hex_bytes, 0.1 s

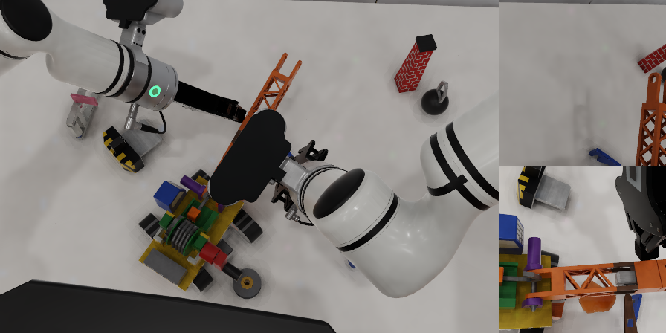R 55 652 260, -10 87 48, 55 -35 76, 17. L -17 645 339, 61 78 14, 74 -50 -46, 0. Camera 756, 0 93 38, 100 0 0

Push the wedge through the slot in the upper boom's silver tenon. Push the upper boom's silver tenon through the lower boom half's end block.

81A805812800800800F658087FE800800800800FFF
